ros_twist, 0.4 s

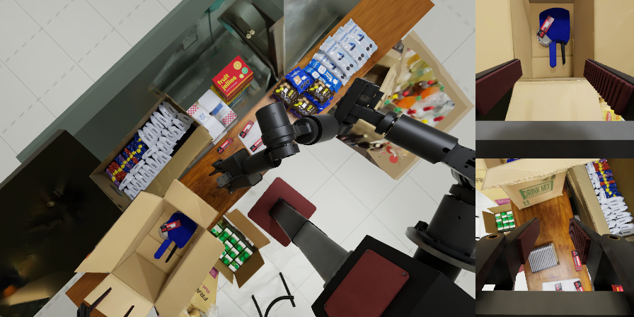R 534 25 260, 23 44 -87, 94 -34 8, 42. L 529 508 291, 1 -35 -94, -100 -4 0, 83. Camera 502 -50 980, 3 -4 -100, -77 -63 0

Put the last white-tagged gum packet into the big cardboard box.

right_twist: {linear: {x: 0.056, y: -0.228, z: -0.145}, angular: {x: -0.51, y: 0.13, z: 0.42}}
right_gripper: {position: 0.044}
left_twist: {linear: {x: 0.000, y: 0.000, z: 0.000}, angular: {x: 0.00, y: 0.00, z: 0.00}}
left_gripper: {position: 0.086}
